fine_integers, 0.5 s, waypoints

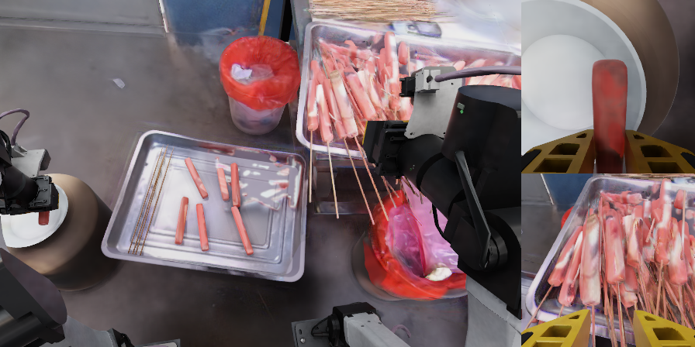R 247 -238 636, 86 -5 -52, -6 -100 0, 27. L 324 381 339, 13 7 -99, 6 -100 -6, 16. Camera -3 4 996, 47 -12 -87, -14 -99 6
24729,-23804,63590,27082,-866,15322,2675,32386,38097,33929,-30681,-821,-2058,1623

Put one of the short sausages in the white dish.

24734,-23809,63587,27086,-870,15308,2752,33370,41666,28604,-30693,164,-1967,1464
